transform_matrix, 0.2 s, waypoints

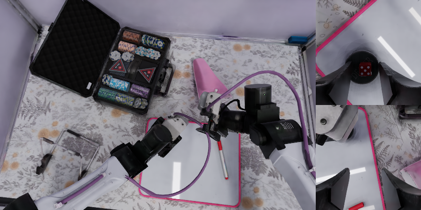R 360 -118 145, 17 79 -60, 98 -22 0, 50. L 321 -13 37, 51 -45 -73, -67 -75 0, 39. Camera 222 3 759, 28 2 -96, 7 -100 0
right matrix: 0.133 0.976 0.171 0.360 0.580 -0.217 0.785 -0.118 0.804 -0.005 -0.595 0.145; gripper: 0.050
left matrix: 0.546 -0.666 0.508 0.321 -0.488 -0.746 -0.453 -0.013 0.681 0.000 -0.732 0.037; gripper: 0.039

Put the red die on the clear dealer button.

right matrix: 0.132 0.976 0.172 0.360 0.580 -0.216 0.785 -0.118 0.804 -0.004 -0.595 0.145; gripper: 0.051
left matrix: 0.557 -0.653 0.513 0.321 -0.479 -0.757 -0.444 -0.005 0.678 0.001 -0.735 0.096; gripper: 0.040
